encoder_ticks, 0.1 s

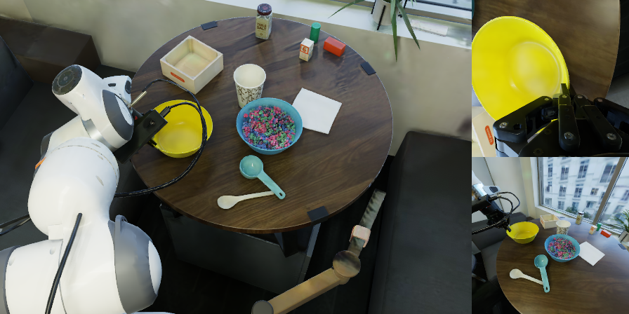R joints 23 -14 9 -139 -26 134 -14, 456 209 82, 33 -20 -92, -81 45 -38, 3. Camera -111 -260 1074, 51 21 -83, 38 -92 0
2312,1892,2146,467,1749,3569,1892,3

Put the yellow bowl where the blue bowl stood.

2286,1842,2162,399,1716,3562,2018,0
